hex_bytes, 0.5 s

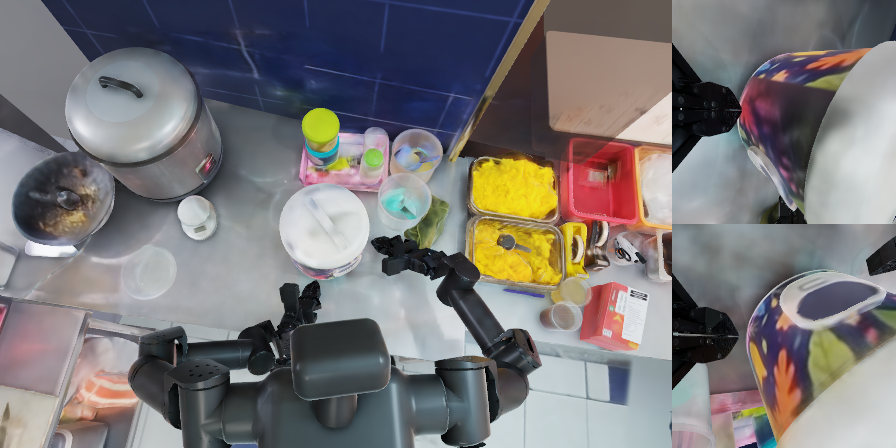R 145 1389 396, -57 68 46, -2 -57 82, 0. L -54 1385 250, 26 67 69, 96 -28 -9, 0. Camera 1452, 1 95 31, 100 -1 0

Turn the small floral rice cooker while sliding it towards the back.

7818C192283C8515CBFFF7AC9348B98B88565E7FFF
